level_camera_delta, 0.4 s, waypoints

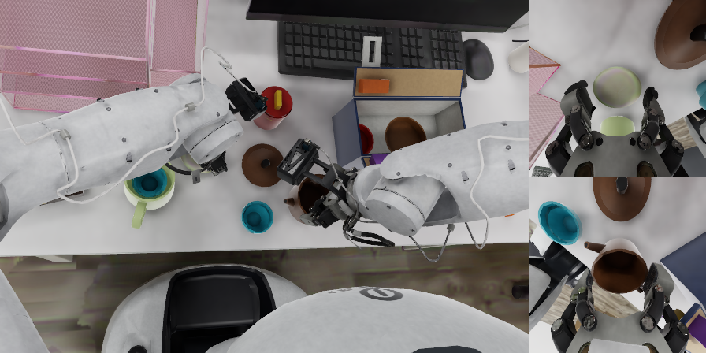R 291 790 144, -17 98 12, 58 0 81, 91. L 88 836 234, 13 98 11, 61 0 -79, 88. Camera 851, 23 95 22, 97 -24 0

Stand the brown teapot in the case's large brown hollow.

R500500500500500500459 L499477499500500500501
